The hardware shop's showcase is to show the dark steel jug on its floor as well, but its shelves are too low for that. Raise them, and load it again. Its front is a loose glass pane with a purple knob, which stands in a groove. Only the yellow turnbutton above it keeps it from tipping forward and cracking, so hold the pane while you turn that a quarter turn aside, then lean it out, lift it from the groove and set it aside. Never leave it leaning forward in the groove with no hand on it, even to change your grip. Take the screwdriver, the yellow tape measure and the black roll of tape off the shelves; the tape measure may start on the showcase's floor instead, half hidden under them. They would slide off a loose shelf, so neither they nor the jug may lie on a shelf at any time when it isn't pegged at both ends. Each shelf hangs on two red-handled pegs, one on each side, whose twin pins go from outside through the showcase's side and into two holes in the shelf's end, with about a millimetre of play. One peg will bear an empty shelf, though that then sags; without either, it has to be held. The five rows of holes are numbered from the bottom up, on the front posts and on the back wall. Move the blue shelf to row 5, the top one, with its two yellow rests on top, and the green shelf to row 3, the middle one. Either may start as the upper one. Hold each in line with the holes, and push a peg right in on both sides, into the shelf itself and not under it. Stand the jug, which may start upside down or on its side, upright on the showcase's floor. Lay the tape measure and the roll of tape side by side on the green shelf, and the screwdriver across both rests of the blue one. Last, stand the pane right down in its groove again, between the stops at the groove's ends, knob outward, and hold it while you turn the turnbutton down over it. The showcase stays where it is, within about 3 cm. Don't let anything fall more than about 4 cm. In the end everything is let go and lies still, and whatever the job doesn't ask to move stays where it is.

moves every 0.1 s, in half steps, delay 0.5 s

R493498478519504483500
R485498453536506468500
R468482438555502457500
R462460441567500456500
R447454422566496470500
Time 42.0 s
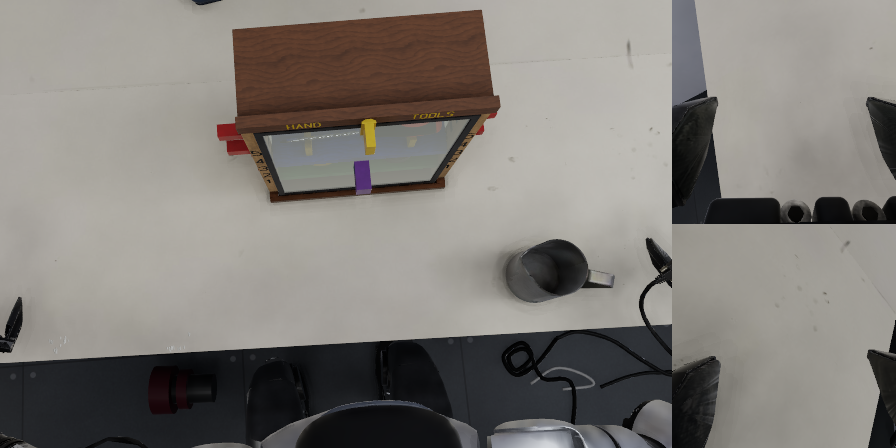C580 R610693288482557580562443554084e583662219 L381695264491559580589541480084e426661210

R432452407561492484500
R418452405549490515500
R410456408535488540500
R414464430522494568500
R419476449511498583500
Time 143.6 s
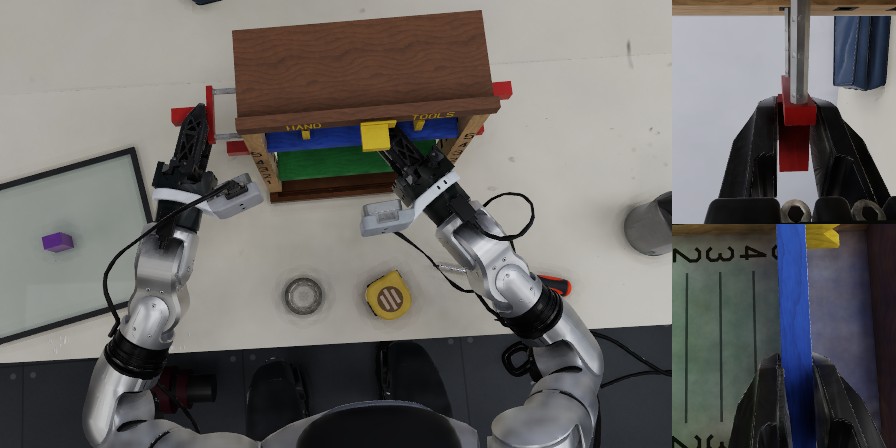C580 R506659309436500577500400499013e564677244 L459660313517501598500600499016e434674228

L524500500
L524500500
L528500500
L534500500502506504490
L532500498502506504490
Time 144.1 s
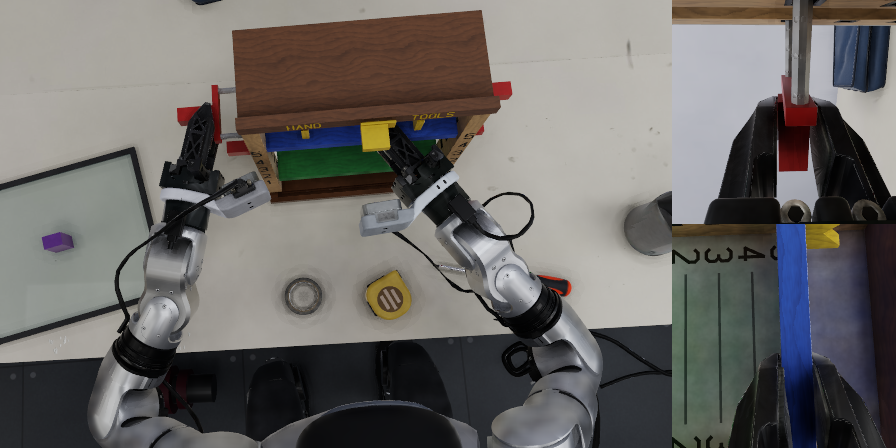C580 R506659309436500577500400500013e564677244 L460660313516501599500600499016e435675229

L536500498502508502490
L534500498502506502490
L530500498502506502490
L530500498502506502490
L530500498502506502490
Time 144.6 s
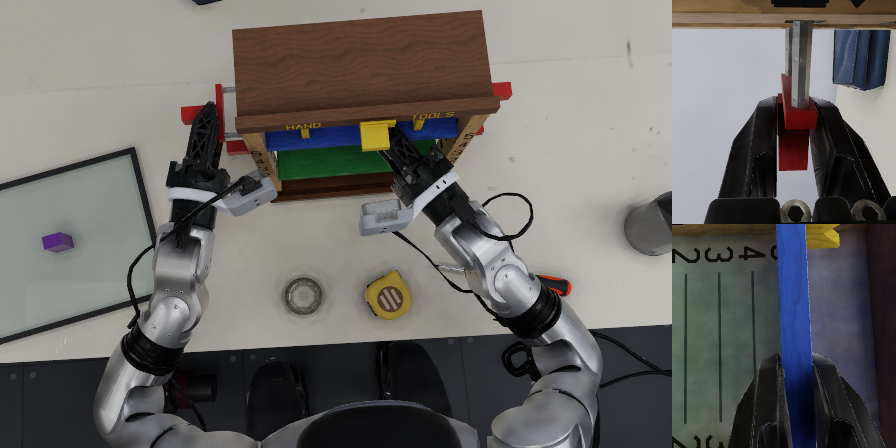C580 R506659309437500577500400500013e564677244 L462660314514501599500600499016e437676230

L528500496502506502490
L528500496
L530500496
L532500498502506504490
L524500498
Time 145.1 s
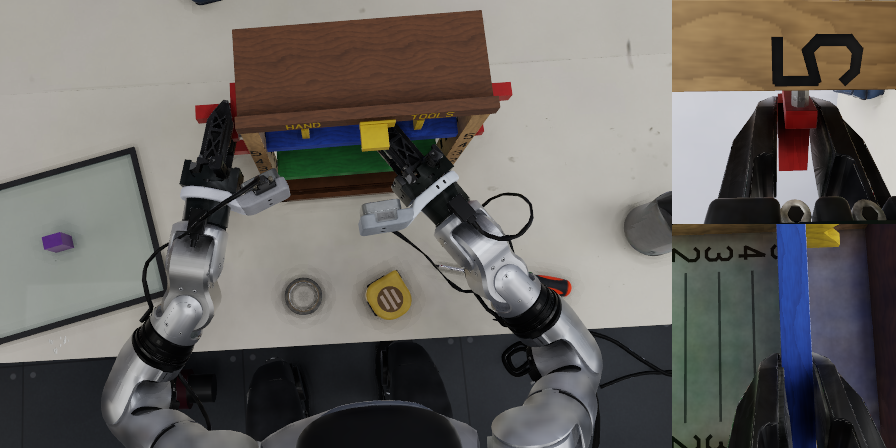C580 R506659309437500577500400500013e564677244 L466660314515500599500600500016e438677232

L520500497500506502490
L520500497500506502490
L520500497500506502490
L520500495502506502490
L520500495502508502490
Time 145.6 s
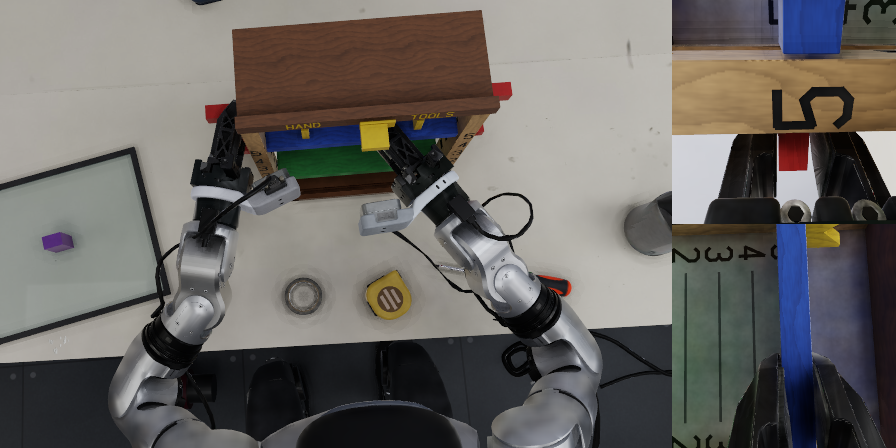C580 R506659309437500577500400500013e564677244 L468660314514500599499600500016e440677233

L520500497502508502490
L520500497502508502490
R498500500500502500528 L512502497500508502518
R500500500500502500528 L506502496502508502518
R504502494498500500521 L497502492500504500513
